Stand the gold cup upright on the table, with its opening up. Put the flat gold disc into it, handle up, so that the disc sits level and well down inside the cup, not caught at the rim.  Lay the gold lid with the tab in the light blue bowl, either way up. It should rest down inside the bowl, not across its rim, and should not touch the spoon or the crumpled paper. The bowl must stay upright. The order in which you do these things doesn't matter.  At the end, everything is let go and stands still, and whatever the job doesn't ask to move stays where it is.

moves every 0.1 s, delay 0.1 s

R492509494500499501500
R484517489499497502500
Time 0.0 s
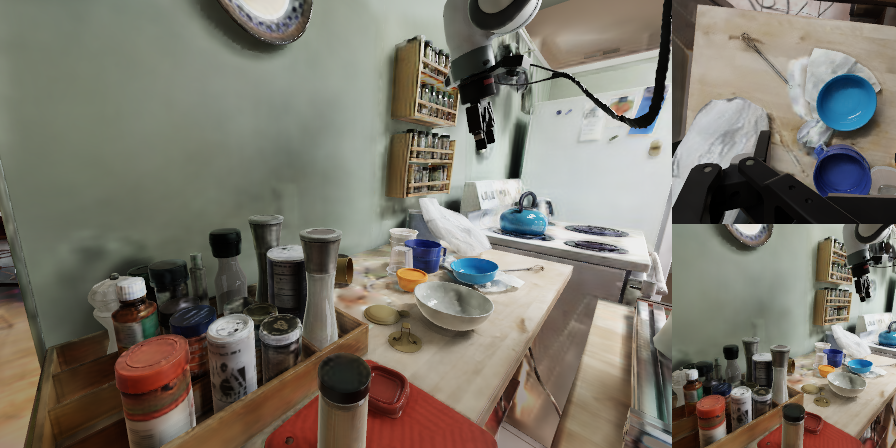C512 R596490421530595502438521425088e657410332

R468534478498495504500
R456546470498494506500
R448555464498493507500
R446559462498493507500
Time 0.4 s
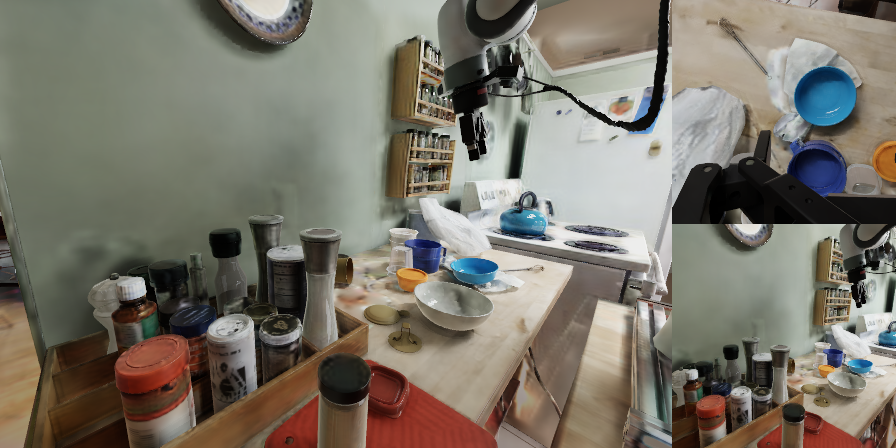C512 R587499414527596502442517421088e656410334

R445560462498493507500
R445560462498493507500
R445560463498493508500
R445560463497493508500
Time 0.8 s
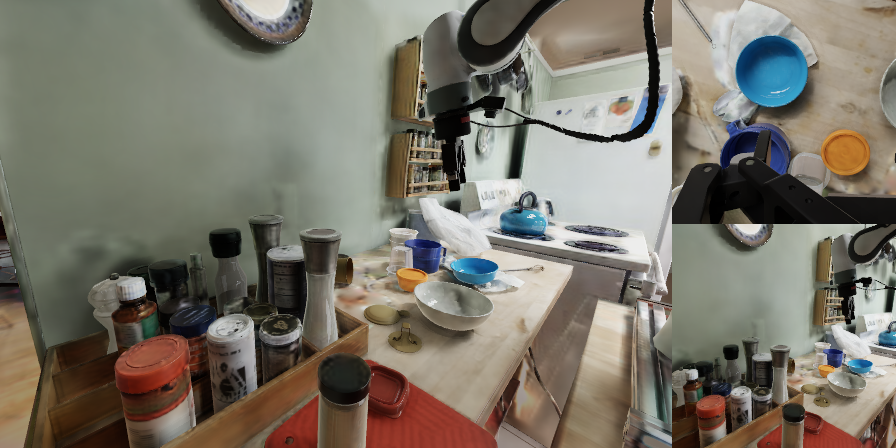C512 R570516402520598502449512415088e650409337

R445559463497493508500
R444559463498493507500
R444559463498493507500
R443559463498494507500
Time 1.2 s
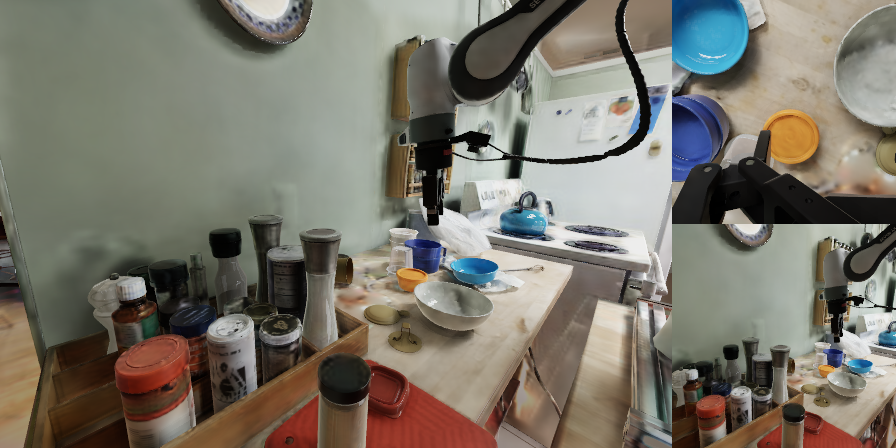C512 R554534390512599501456507410088e641410343

R445559464498494507500
R445558466498494507500
R447555470498494506500
R447553473499494506500
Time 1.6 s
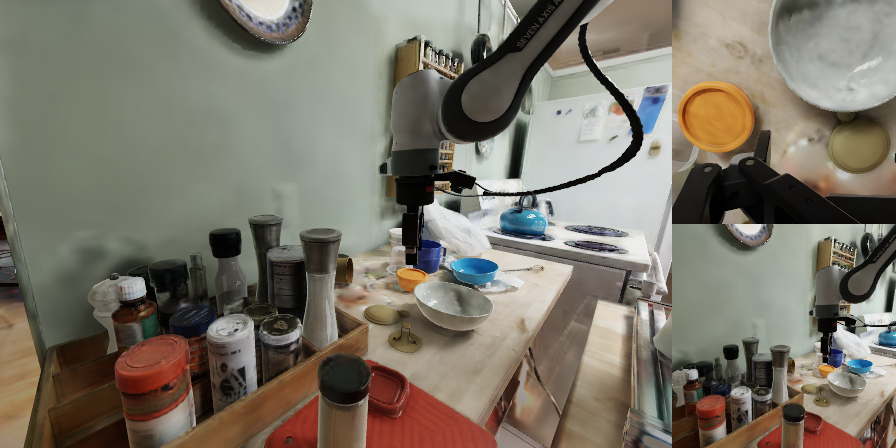C512 R540551378505600500463502407088e627414350

R454548480500495505500
R461545485500496504500
R473530493500498502500
R482517499
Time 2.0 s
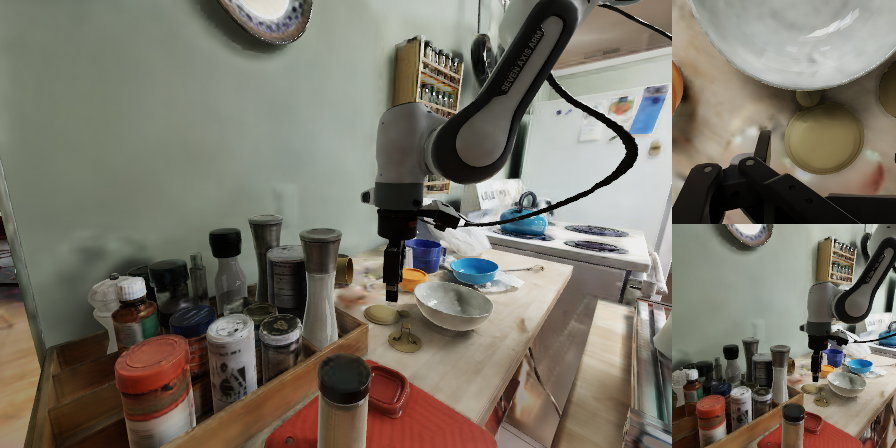C512 R529566370501600498469499405088e615420356

R487506504
R490499505
R492497505
R494498505
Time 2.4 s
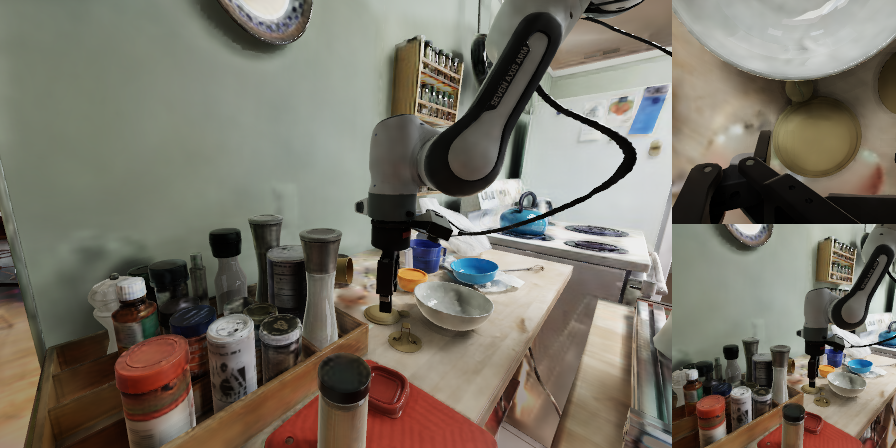C512 R527569369501600498469498405088e611423358

R496499504
R498500503
hold
hold
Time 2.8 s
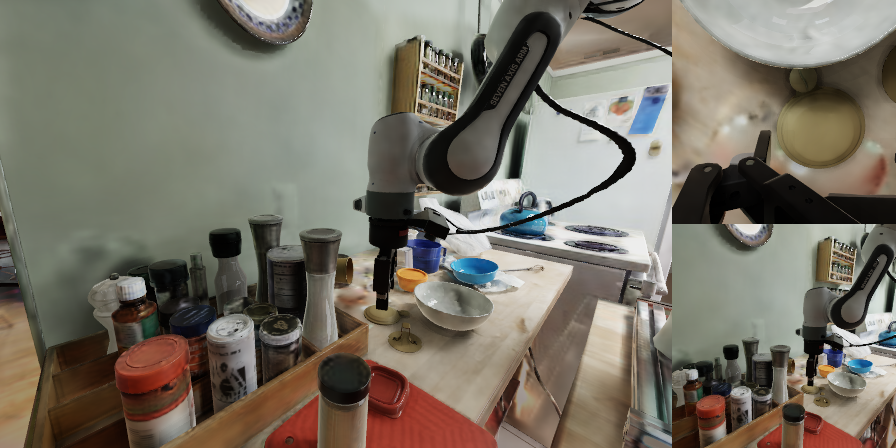C512 R526568370500600499469499405088e611423358

hold
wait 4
R496510502
R493519504
R493526503
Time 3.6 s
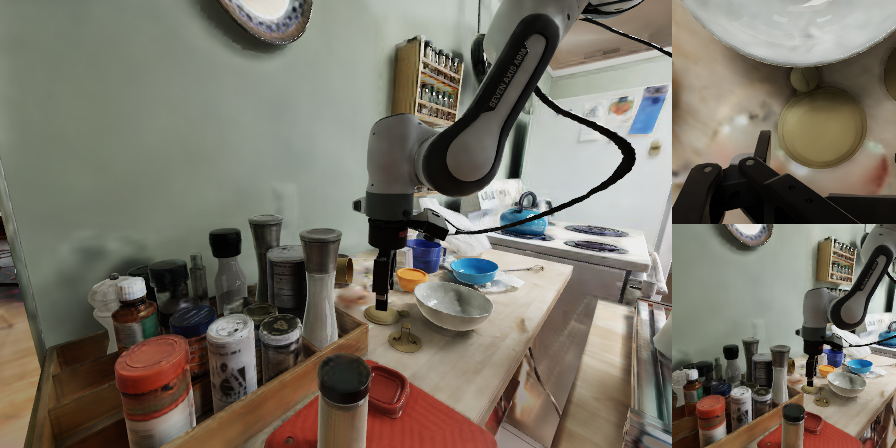C512 R525569371500600499469499405088e610424359

R494530502
R496523501
R497514500
R497505500
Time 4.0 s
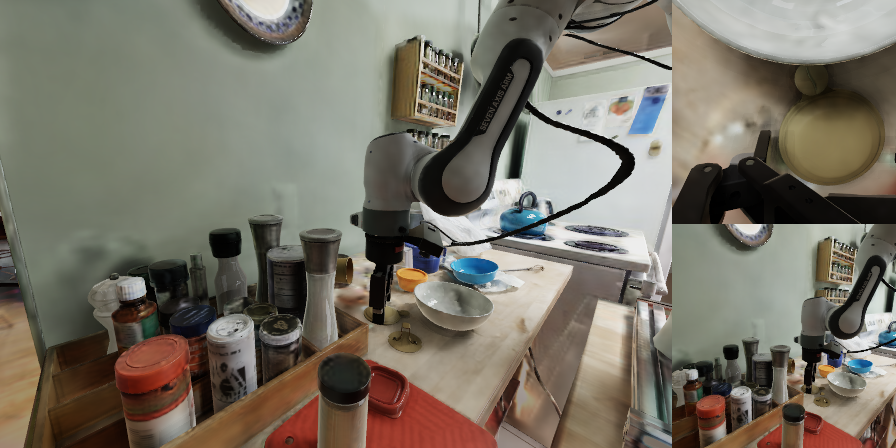C512 R525577371500600499469499405088e605427361

R497499500
R498497500
R500498500
hold
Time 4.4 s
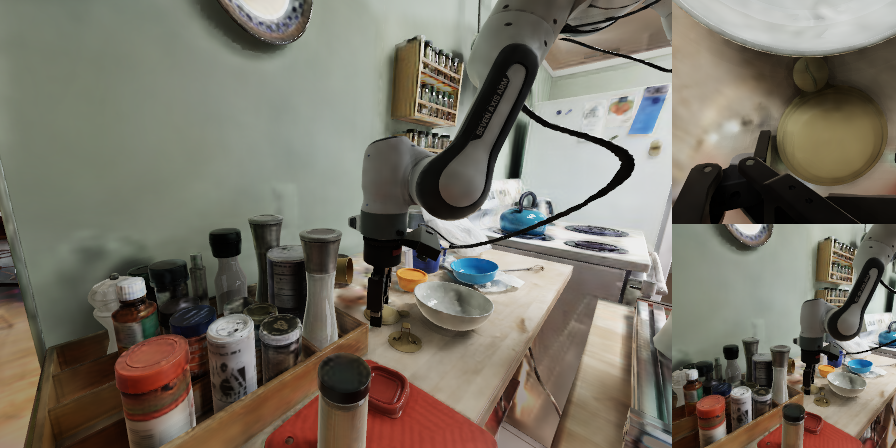C512 R523578371500600499469499405088e604428361

R502499500
R502499500500500500460
R502499500500500500460
R502499500500500500460
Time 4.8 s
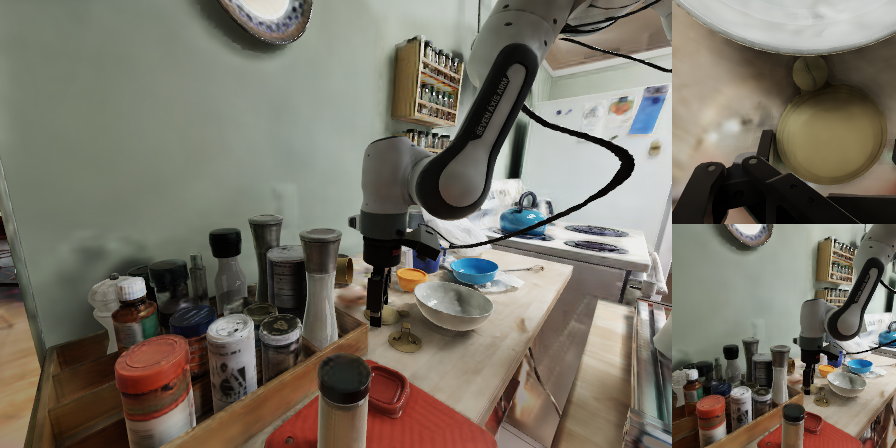C512 R523577371500600499469499405085e604428361

R503500500500500500460
R503501500500500500460
R503501500500500500460
R503501499500500500460
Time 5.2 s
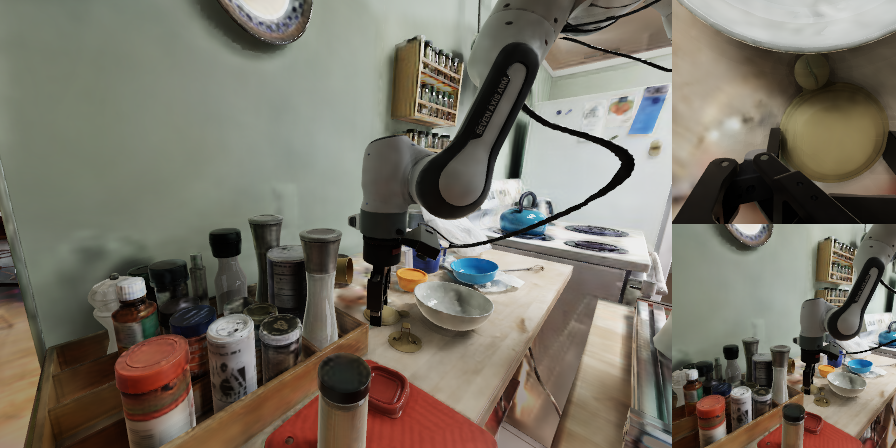C512 R523577372500600499469499405074e604428361

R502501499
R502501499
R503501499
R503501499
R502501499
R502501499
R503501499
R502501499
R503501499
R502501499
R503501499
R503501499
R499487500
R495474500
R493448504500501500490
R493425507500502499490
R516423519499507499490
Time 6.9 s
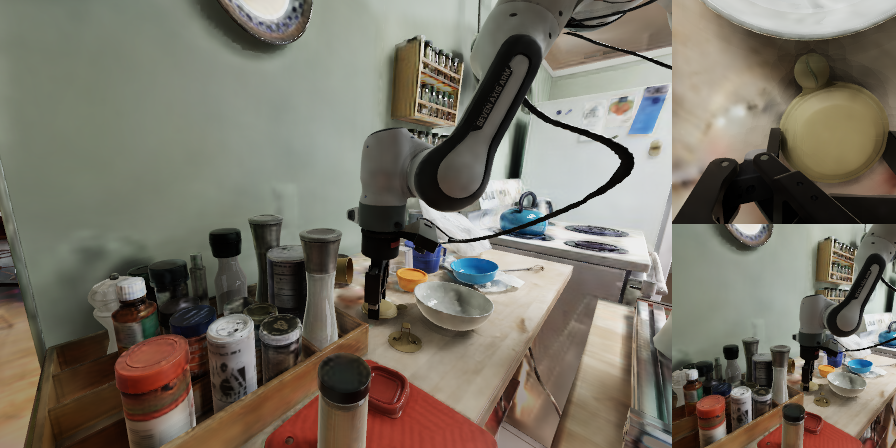C512 R522574372499600500468500405074e606427361

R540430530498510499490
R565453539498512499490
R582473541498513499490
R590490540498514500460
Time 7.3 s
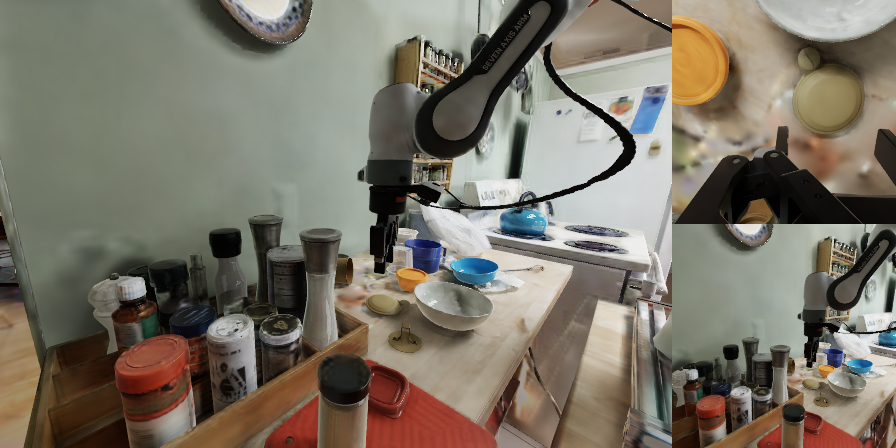C512 R526554381499600501459500409065e619418356

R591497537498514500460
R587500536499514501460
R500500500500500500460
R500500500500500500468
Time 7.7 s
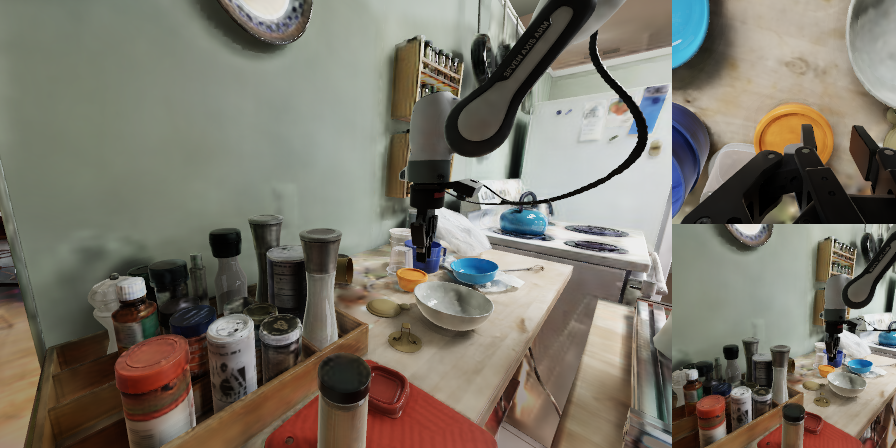C512 R554553397502600500443501418027e632413352

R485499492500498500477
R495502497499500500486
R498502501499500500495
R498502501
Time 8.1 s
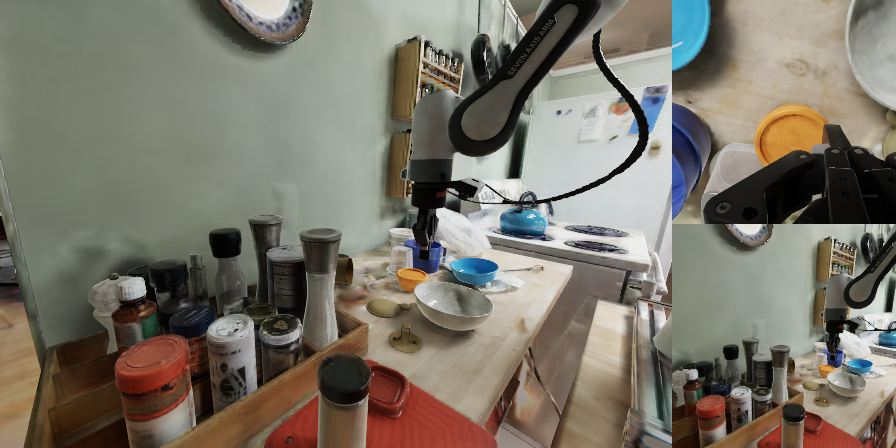C512 R553553396501600501444501417000e632413352

R498502501
R493497498499498500508
R487492495499496500508
R477496488499492500523
R469502482498488500517
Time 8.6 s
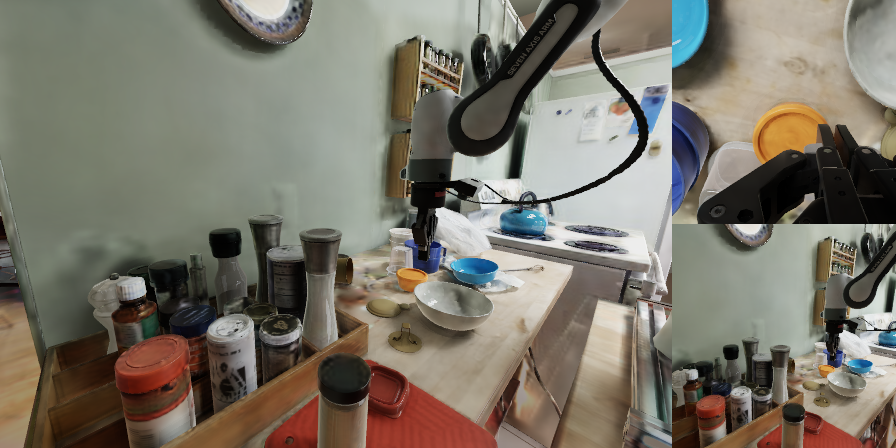C512 R551552395501600501445501417010e632413352

R465511477498485499531
R463518476498484499523
R461522477498484499532
R459524478498484500523
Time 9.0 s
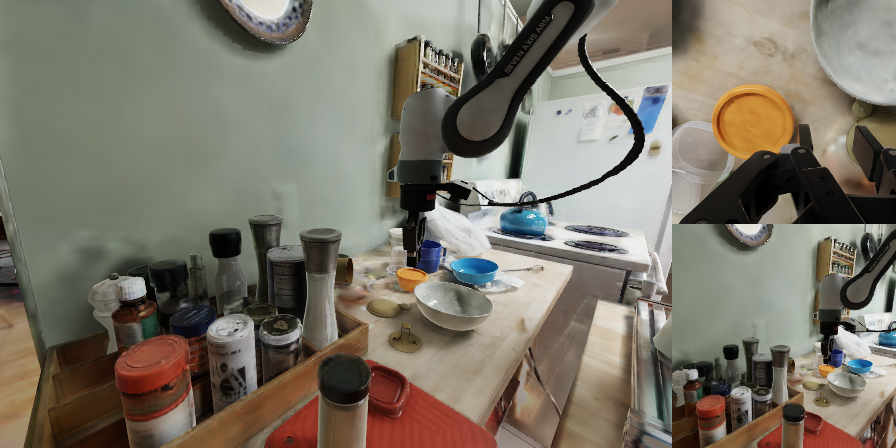C512 R545554390501600500453501412036e628414353

R457525480498484501532
R457527480498484501523
R460530482499485501525
R463534483499486501517
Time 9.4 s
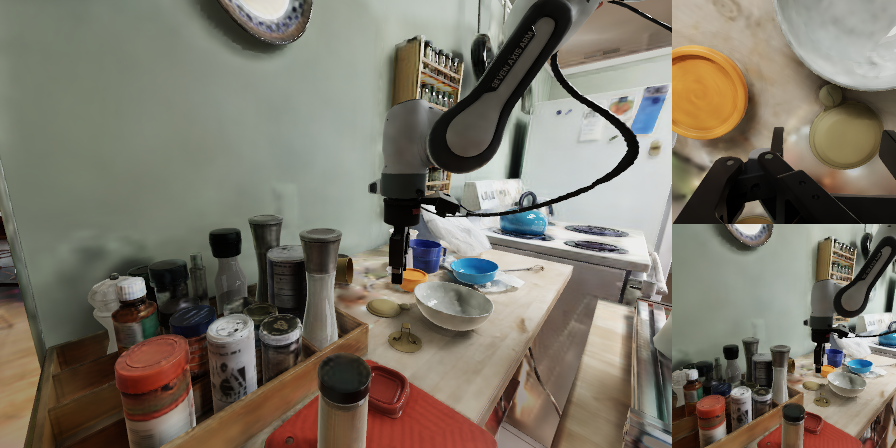C512 R534561382501600499468500405075e619419357

R473526489499490501508
R481517494499494501500
R487507499499496501500
R490501501500497501500
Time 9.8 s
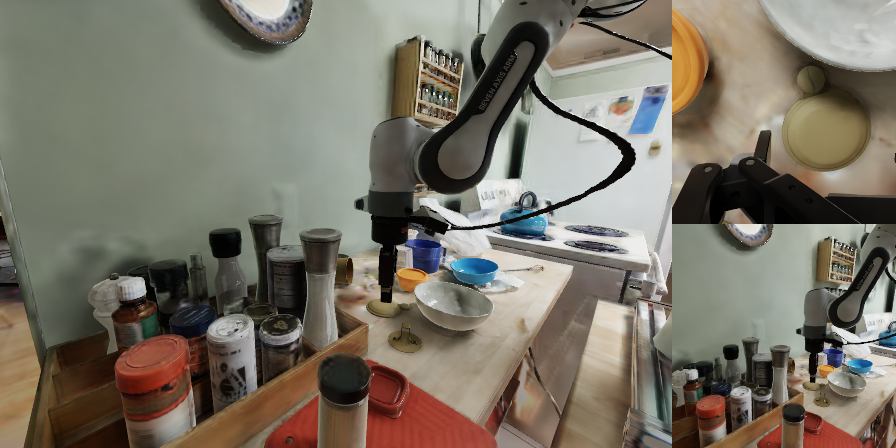C512 R528569378501600499475499403087e612423361

R492498501500497501500
R494498501
R495499500
R497500499
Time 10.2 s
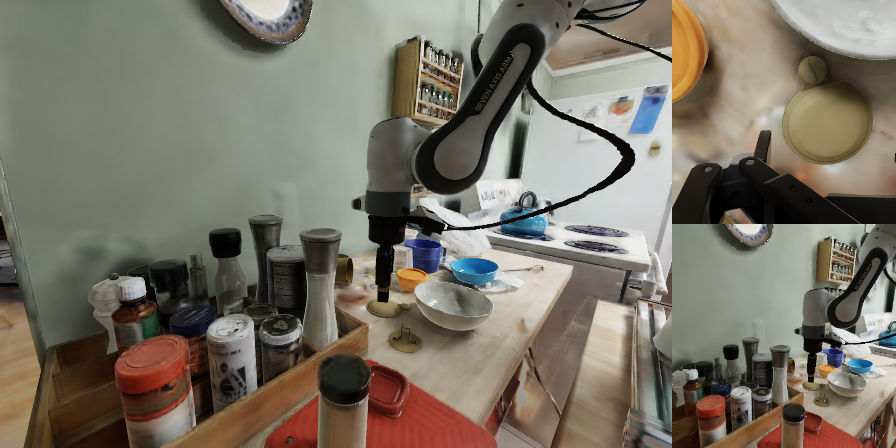C512 R527569379500600499476499403087e611424361

R499501499
R500501499
hold
hold
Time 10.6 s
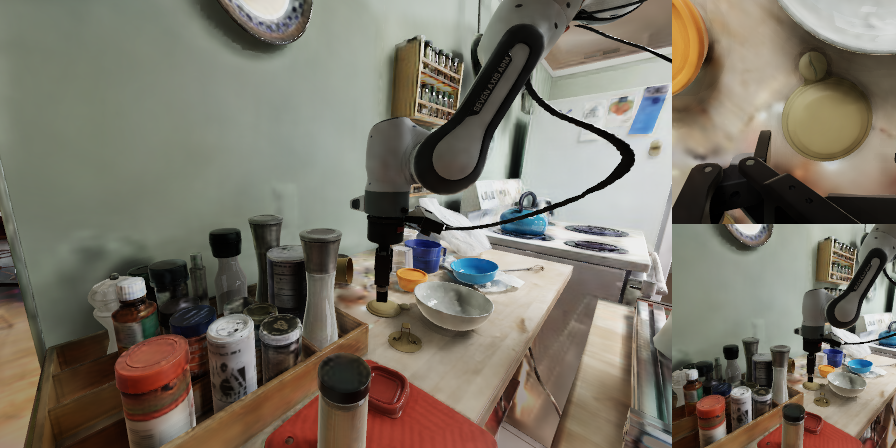C512 R526569378500600499478499403087e611424362

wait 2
R500510499
R500520498
R500526498
R499529500
R498522501
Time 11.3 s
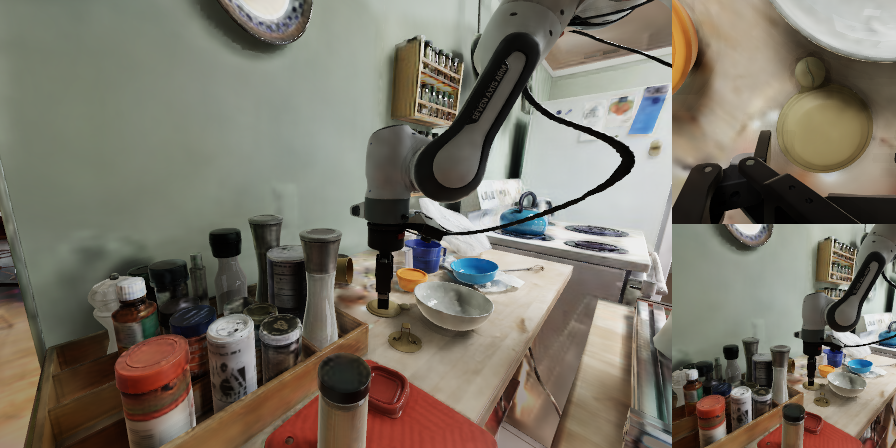C512 R526572377501600498479498402087e609425362

R498513502
R497505503501502501500
R497500503502503501500
R498499503502503501500
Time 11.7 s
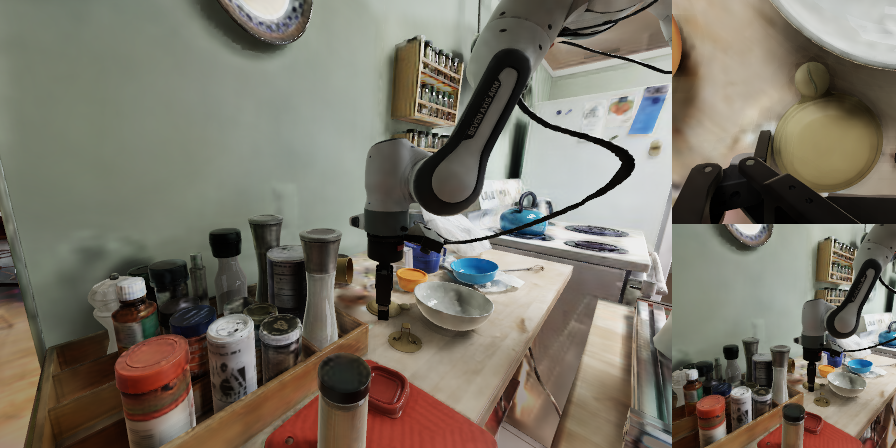C512 R527578377501600497479497402087e606428364

R499499503502502501500
R500500502
hold
hold
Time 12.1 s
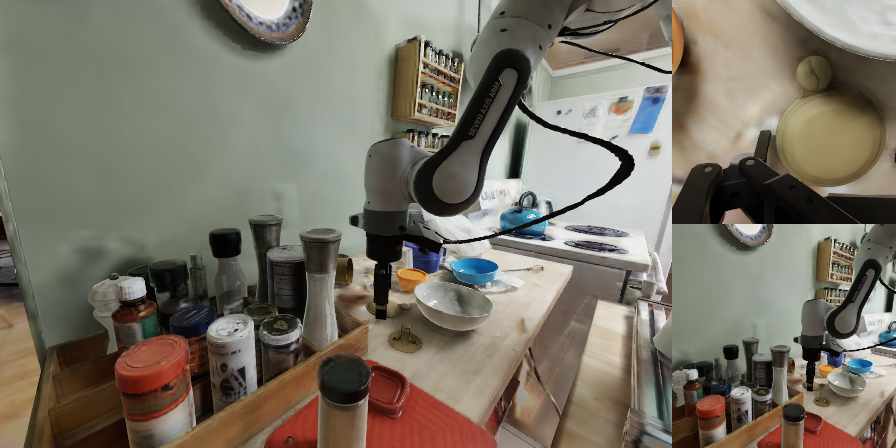C512 R526577378501600498478498402087e606428364

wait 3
R502500499
R502500499
hold
hold
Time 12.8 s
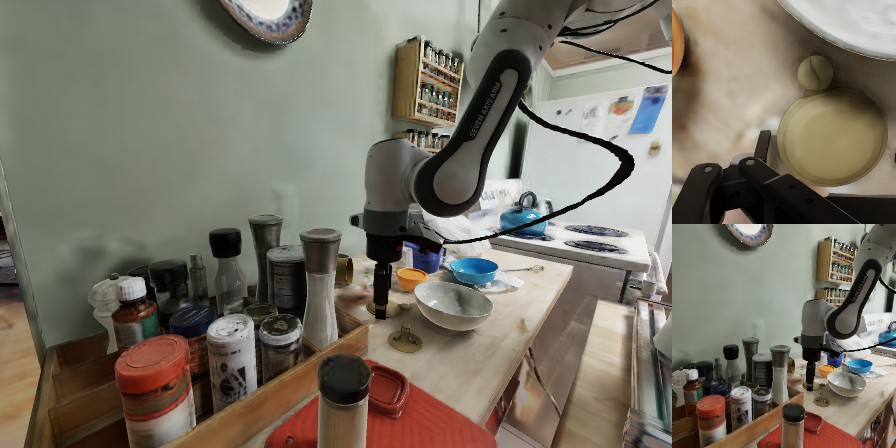C512 R526578378500600499478499403087e605428364

hold
hold
hold
R500498500
R500497500
R500497500
R500497500
R500497500
R500497500
R500497500
R500498500
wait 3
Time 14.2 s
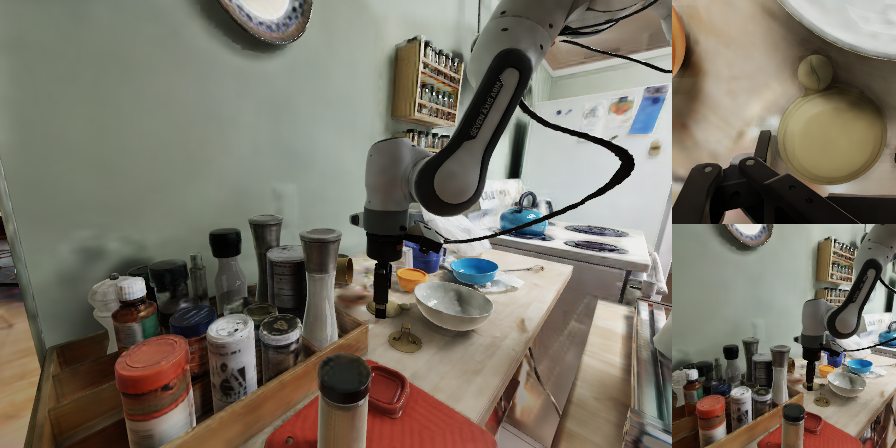C512 R526577378500600499478499403087e606428364

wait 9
R501500500500500500460
R501500500500500500460
R501500500500500500460
R500500500500500500460
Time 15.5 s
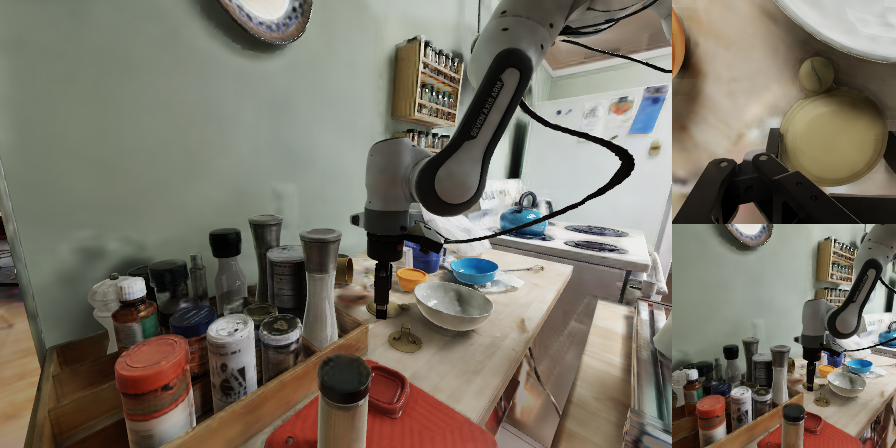C512 R526577378500600499478499403075e606428364

R501501501500501500460
R500501501500501500460
hold
hold
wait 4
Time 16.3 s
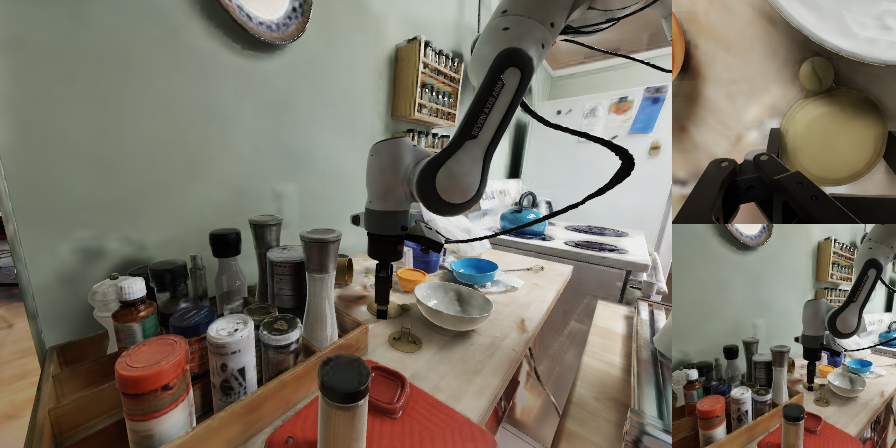C512 R526577378500600499478499403075e606428364

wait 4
R499499500
R499498500
R499495500
R498492500
R498489500
R498487500
R499489499
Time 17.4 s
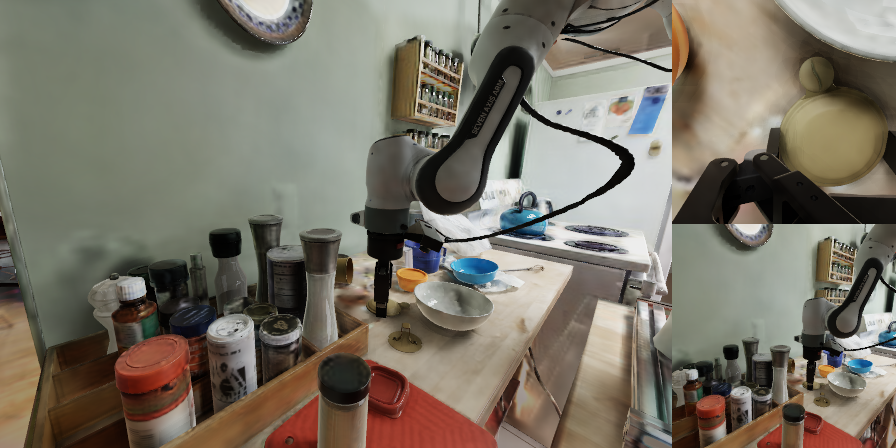C512 R526576378500600499477499403075e606427363

R500492498
R501495497
R501497496
R501497497
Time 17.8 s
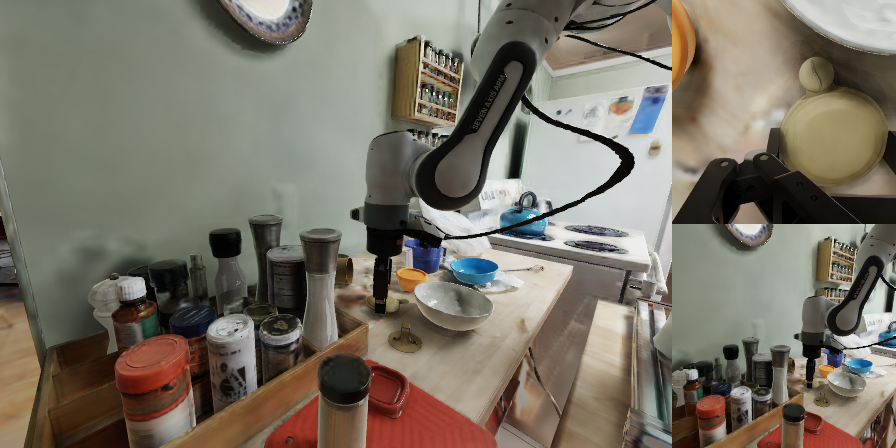C512 R526574378500600500477499403075e607427363

R501498498
hold
hold
hold
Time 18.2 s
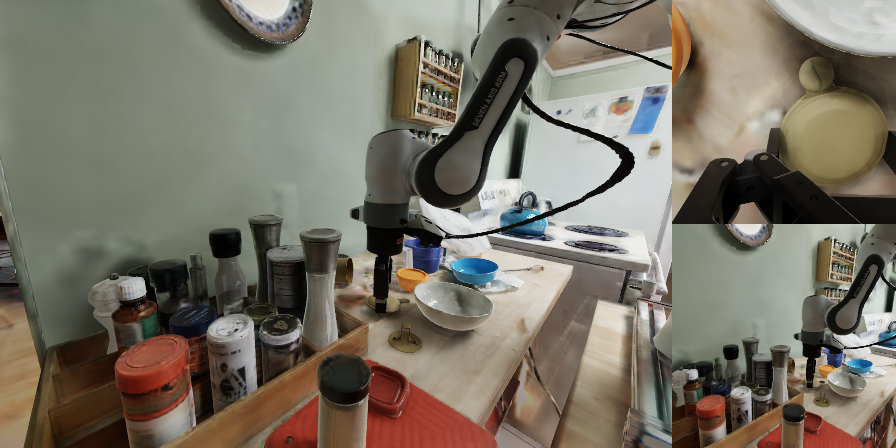C512 R526574378500600499476499403075e608426363

hold
hold
hold
hold
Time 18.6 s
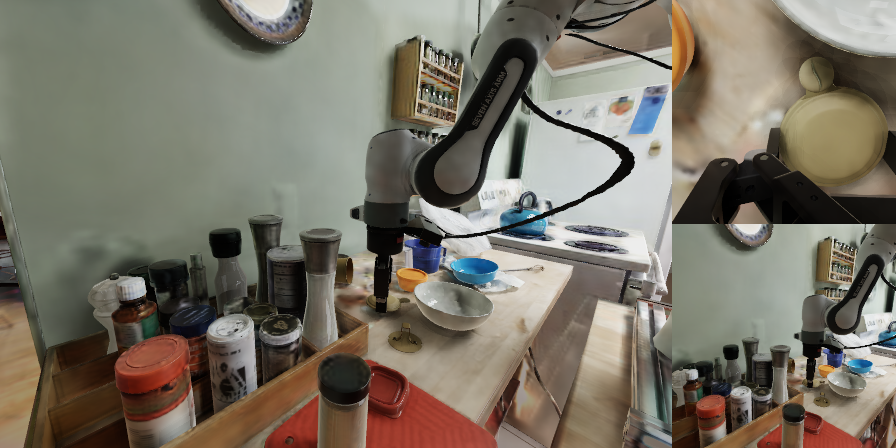C512 R526574378500600499477499403075e608426363

hold
R497491501
R495483502
R494466507
R493452511500501500490
